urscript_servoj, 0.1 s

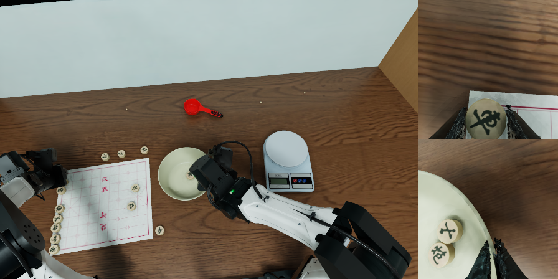R joints 44 90 47 -10 22 48, 321 -39 98, 66 10 -74, -13 -96 -25, 6. L joints 34 112 63 -9 17 24, 396 464 40, 58 6 -81, 10 -99 0, 25. Camera 23 -15 813, 50 -3 -87, -10 -99 -2
servoj([0.7708, 1.5729, 0.8193, -0.1740, 0.3841, 0.8376]) # right
rq_move(239) # right
servoj([0.5970, 1.9536, 1.0924, -0.1484, 0.3023, 0.4135]) # left
rq_move(186) # left

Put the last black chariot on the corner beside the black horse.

rq_move(255) # right
servoj([0.5932, 1.9659, 1.1020, -0.1355, 0.3049, 0.4088]) # left
rq_move(193) # left
